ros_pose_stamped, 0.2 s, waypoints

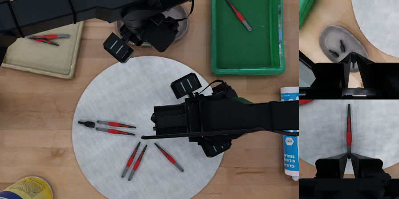R -28 -120 27, 0 -1 -100, 89 45 -1, 9. L 179 5 55, 4 -10 -99, -75 65 -10, 13. Camera -2 -15 704, 2 1 -100, -1 -100 -1
right_pose: {position: {x: -0.0279, y: -0.1204, z: 0.0270}, orientation: {x: 0.525, y: 0.851, z: -0.004, w: 0.001}}
right_gripper: {position: 0.0087}
left_pose: {position: {x: 0.1787, y: 0.0045, z: 0.0549}, orientation: {x: 0.412, y: -0.909, z: 0.057, w: 0.002}}
left_gripper: {position: 0.0128}

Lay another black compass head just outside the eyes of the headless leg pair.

right_pose: {position: {x: -0.0283, y: -0.1193, z: 0.0158}, orientation: {x: 0.530, y: 0.848, z: -0.004, w: -0.003}}
right_gripper: {position: 0.0214}
left_pose: {position: {x: 0.1689, y: 0.0131, z: 0.0549}, orientation: {x: 0.414, y: -0.909, z: 0.056, w: 0.002}}
left_gripper: {position: 0.0000}
